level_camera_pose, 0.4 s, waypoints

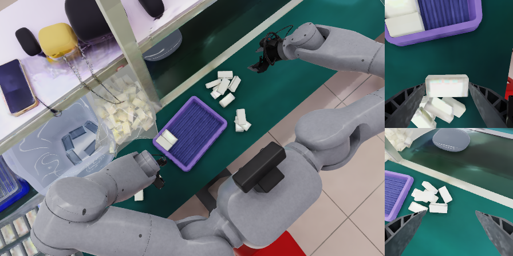R 252 898 504, -48 84 24, 46 1 89, 82. L -157 1007 49, 0 100 0, 62 0 -78, 68. Camera 1089, 0 97 23, 100 0 0
R563724376452584524546501589082 L461752262500600500562500422068

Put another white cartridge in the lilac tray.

L474753281490599512571516432058
